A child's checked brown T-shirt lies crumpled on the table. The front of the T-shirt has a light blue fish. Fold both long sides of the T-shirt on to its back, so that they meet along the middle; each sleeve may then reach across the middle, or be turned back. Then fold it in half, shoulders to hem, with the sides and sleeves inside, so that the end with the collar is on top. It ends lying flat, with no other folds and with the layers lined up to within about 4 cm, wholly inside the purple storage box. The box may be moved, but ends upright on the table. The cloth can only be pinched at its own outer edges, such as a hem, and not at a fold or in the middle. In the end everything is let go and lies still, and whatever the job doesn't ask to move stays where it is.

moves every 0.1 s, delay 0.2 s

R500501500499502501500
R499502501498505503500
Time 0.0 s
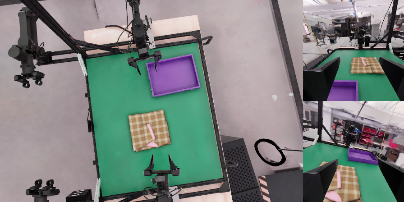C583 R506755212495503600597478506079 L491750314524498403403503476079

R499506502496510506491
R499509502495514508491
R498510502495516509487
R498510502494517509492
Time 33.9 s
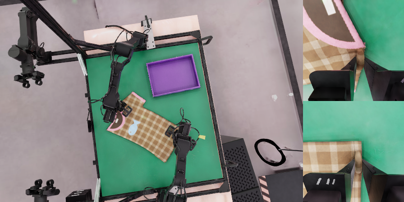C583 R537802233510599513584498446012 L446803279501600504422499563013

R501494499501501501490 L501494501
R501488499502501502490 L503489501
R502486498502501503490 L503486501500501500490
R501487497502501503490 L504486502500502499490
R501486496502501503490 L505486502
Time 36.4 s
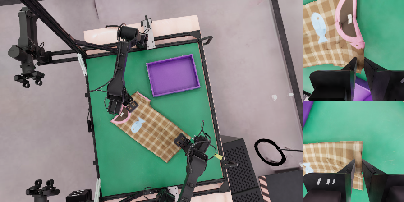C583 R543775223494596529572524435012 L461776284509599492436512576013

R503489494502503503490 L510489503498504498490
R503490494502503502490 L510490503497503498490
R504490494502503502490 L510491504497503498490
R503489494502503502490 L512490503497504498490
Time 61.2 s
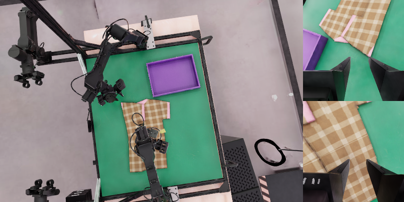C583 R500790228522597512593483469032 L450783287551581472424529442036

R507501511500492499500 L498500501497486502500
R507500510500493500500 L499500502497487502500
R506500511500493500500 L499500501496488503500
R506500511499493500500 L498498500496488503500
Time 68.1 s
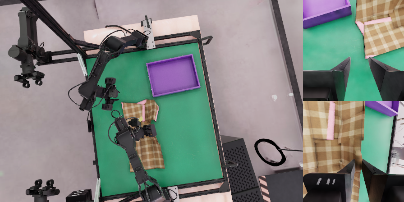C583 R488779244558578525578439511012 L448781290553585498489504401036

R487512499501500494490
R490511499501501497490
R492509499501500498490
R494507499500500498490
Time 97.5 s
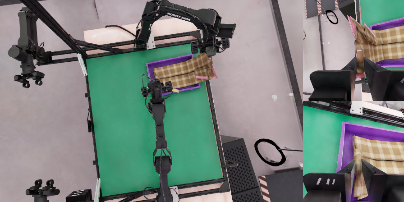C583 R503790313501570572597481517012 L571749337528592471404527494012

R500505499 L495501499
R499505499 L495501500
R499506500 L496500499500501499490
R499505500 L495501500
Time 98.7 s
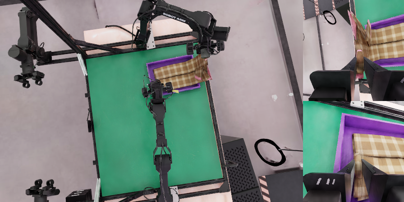C583 R504796313501570571597482517012 L566752336526592472404527497012

L499498501
R498500500
hold
hold
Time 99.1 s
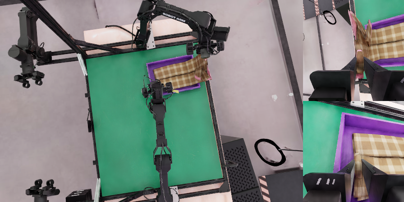C583 R504796313500570571597482517012 L566751336527592472404527497012

hold
hold
R500500500500500500517
R500500500500500500517
R500500500500500500514
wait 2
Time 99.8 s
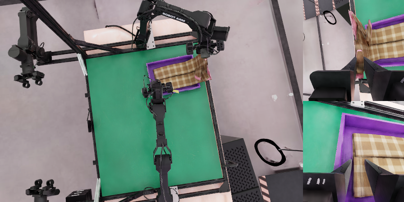C583 R504796313500570571597482517027 L566751336527592472404527497012

hold
hold
R499495496
R499490493
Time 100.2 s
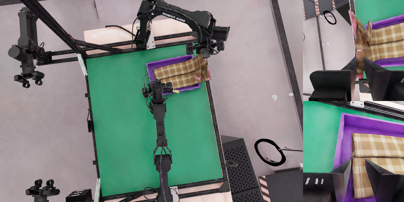C583 R504796313500570571597482517028 L566751336527592472404527497012

R499489492
R499489492
R499490490
R499489490
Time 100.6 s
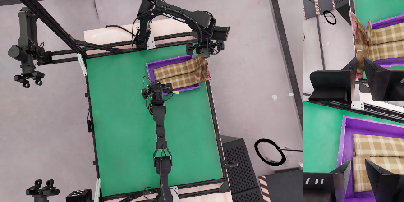C583 R503792311500570571597482517028 L566751336527592472404527497012

R499489490
R499489490
R499488490
R500488490
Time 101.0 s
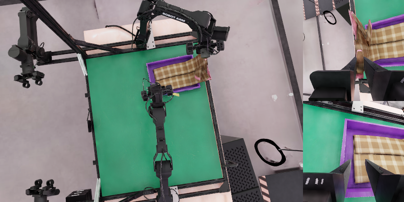C583 R503787307500570571597483517028 L566751336527592472404527497012

R498489489 L498500499
R497492488 L496500499
R497493488 L494500499500500499490
R497492488 L495500499
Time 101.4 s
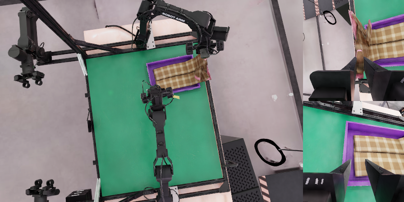C583 R502783303500570571597483517028 L565751336527592472404527498012

R498491487 L494500499500499499490
R498491488 L495499499
R499490488 L495500499
R498492491 L496500499501499499490
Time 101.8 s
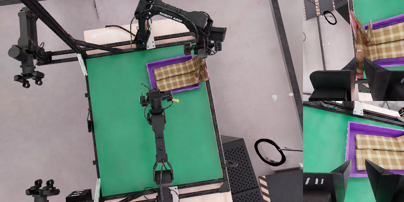C583 R501779298500570571597483517028 L563751336528592472404529497012

R498494490 L492500499
R497493488 L488499498500499498490
R498492487 L486500498
R498492487 L486500497501498498490
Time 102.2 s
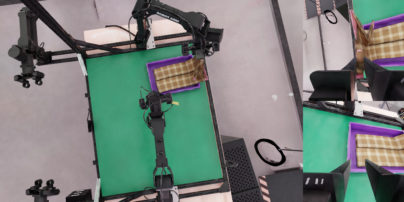C583 R501777294500570571597482517028 L560751335530592473405530496012

R497493487 L486500498
R497493487 L487500498501498498490
R498492487 L487500498
R498494490 L489500497
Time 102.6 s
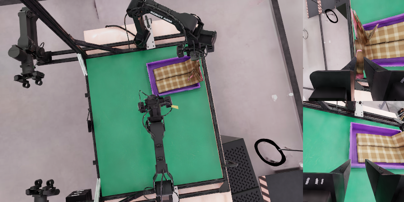C583 R500773289500570572597482517028 L554751334533591475406533495012

R498495490 L489502498500499499490
R498495489 L487503498
R499493488 L485504498500499498490
R498493488 L486503498
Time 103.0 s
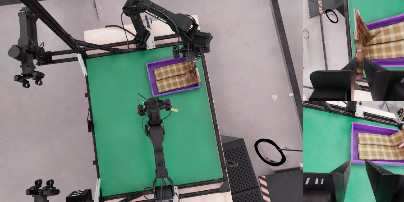C583 R499771285500570572597482517028 L550751334534591475406534494012

R498494489 L486503498501498498490
R498493489 L486503497
R498493488 L486503498
R499495489 L488502499500499499490
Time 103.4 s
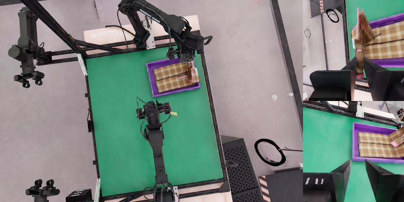C583 R498767280500570572597482517028 L543753333537590478407537493012

R498496493 L489503498
R499497495 L488506498500499499490
R499497496 L487507498500499499490
R499497495 L487507498500499499490
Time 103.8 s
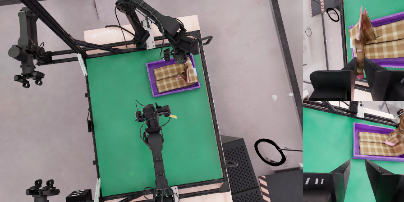C583 R497765277500570572597482517028 L539754332538590478408538492012

R500498495 L488506498
R500498496 L487506498500499499490
R499498495 L487507499
R499498496 L489507499500499499490
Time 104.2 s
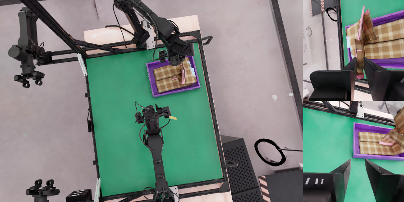C583 R497764275500570572597482517028 L533757331540589478408539491012

R499499497 L489507498
L489507498500499499490
L489508498
L488509498500498499490
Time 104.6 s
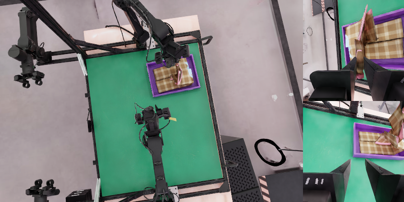C583 R497764274500570572597482517028 L528759331541589479409540491012

L488509498
L489509499
L489508499
L490507498499499499490
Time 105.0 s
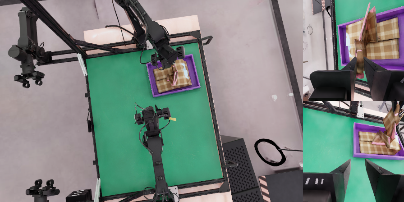C583 R497763274500570572597482517028 L523763330543588480410541489012

L491508498
L491509499
L490510498500499499490
L490510498
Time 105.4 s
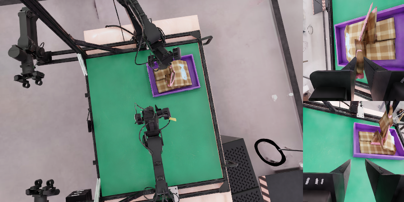C583 R497764274500570572597482517028 L519766330544588480410542488012

L489510498
L489510498500499499490
L492508499
L492508499500499498490
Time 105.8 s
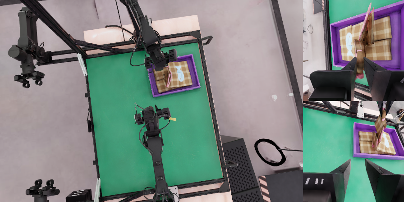C583 R497764274500570572597482517028 L516770329545587480411544488012

L492510498500499497490
L491512498500499497490
L492511498500499497490
L493510499
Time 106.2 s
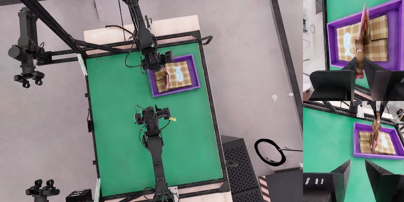C583 R497764274500570572597482517028 L512773329548585481413547487012

L494508499501500498490
L494508499
L494507498500500498490
L495507499500499498490
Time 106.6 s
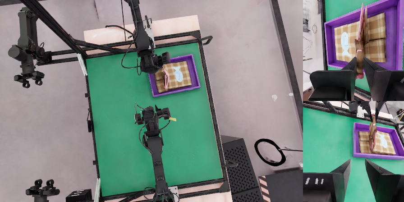C583 R497764274500570572597482517028 L509777328552584482414550487012

L496506499500499498490
L496506499
L496506499501500498490
L497505500
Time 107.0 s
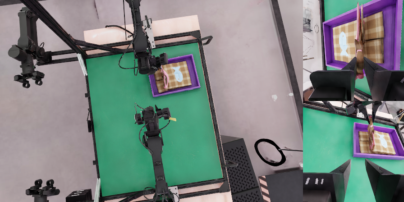C583 R497764274500570572597482517028 L508780328554583483416552486012

L497504500
L497504500
L497504499500500499490
L497504499
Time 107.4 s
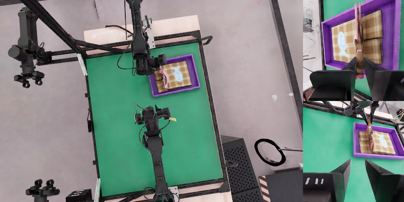C583 R497764274500570572597482517028 L506782328555582483417553486012

L497504499500500498490
L498504499
L498504499
L497505500
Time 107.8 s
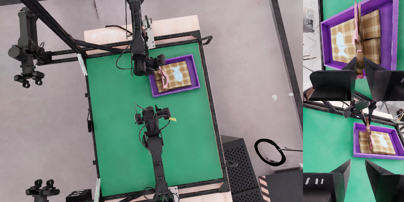C583 R497764274500570572597482517028 L505783328557580483418555486012

L497504500500499499490
L497503500
L499502500
hold
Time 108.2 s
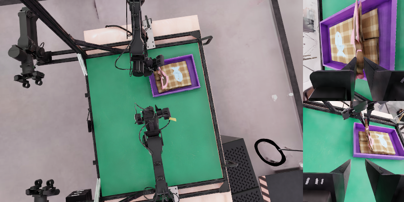C583 R497764274500570572597482517028 L504784328558580483419556485012

hold
hold
hold
hold
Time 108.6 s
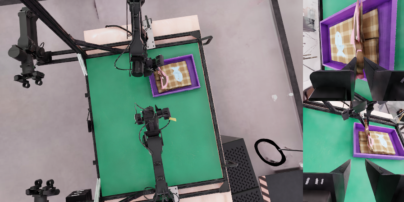C583 R497764274500570572597482517028 L504785328558580484419556485012

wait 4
L500500500500500500523
L500500500500500500523
L500500500500500500518
hold
hold
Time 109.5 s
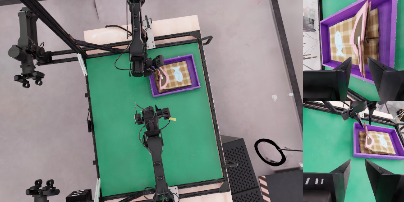C583 R497764274500570572597482517028 L504785328558580484419556485034

hold
hold
L496495499
L494489500
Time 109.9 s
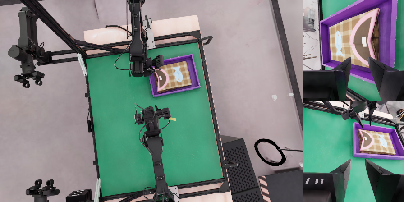C583 R497764274500570572597482517028 L504785328558580484419556485034

L494488499
L493489500
L492488498
L491488498
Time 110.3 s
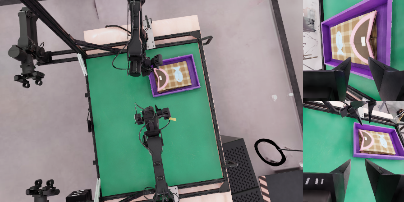C583 R497764274500570572597482517028 L502781328558580484418556486034

L491489498
L491488498
L491488498
L494493499
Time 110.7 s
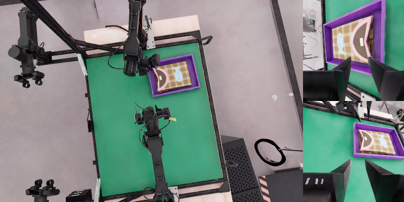C583 R497764274500570572597482517028 L498777327558580484419556486034

L493495498
L491493496
L488492494
L488492494
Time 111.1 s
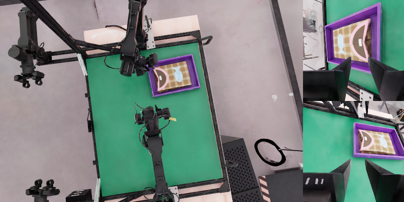C583 R497764274500570572597482517028 L495773326558580484419557486034

L488493495
L489492495
L493495497
L493496497
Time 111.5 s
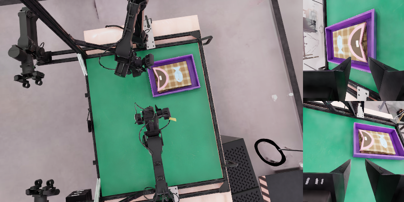C583 R497764274500570572597482517028 L490771324559579484419557486034

L492496496
L491495496
L493495497
L494496497
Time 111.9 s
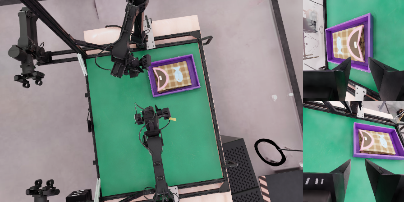C583 R497764274500570572597482517028 L487769323559579484419557486034

L494496497
L494497497
L495497497
L495498498
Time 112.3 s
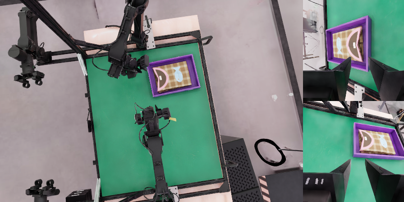C583 R497764274500570572597482517028 L484767322559579484419557486034

L496498498
L496497498
L496497498
L496498498
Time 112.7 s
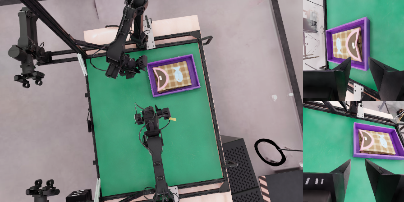C583 R497764274500570572597482517028 L483767321559579484419557486034

L497498498
L496498498
L496497498
L495497498
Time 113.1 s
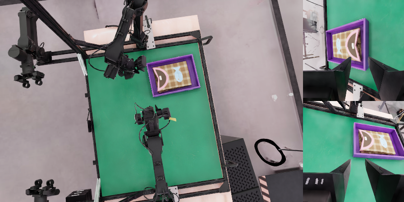C583 R497764274500570572597482517028 L482766320559579484419557486034

L496498498
L497498499
L498499499
hold
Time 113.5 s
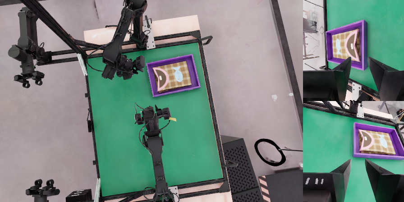C583 R497764274500570572597482517028 L480765320559579484419557486034

hold
hold
hold
hold
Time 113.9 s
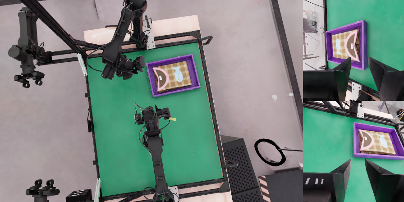C583 R497764274500570572597482517028 L480765320559579484419557486034

hold
hold
hold
hold
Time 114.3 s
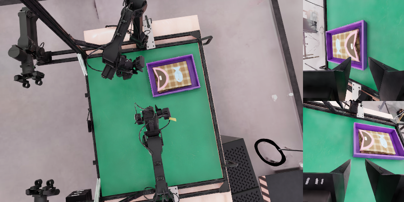C583 R497764274500570572597482517028 L480765319559579484419557485034

hold
hold
hold
hold
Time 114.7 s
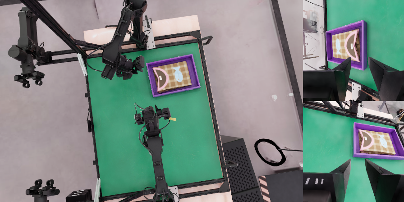C583 R497764274500570572597482517028 L480765319559579484419557485034

hold
hold
hold
hold
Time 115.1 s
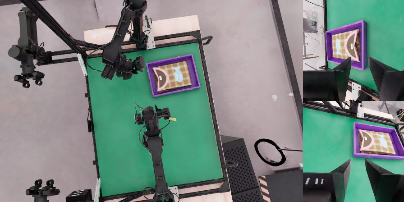C583 R497764274500570572597482517028 L480765319559579484419557485034

done
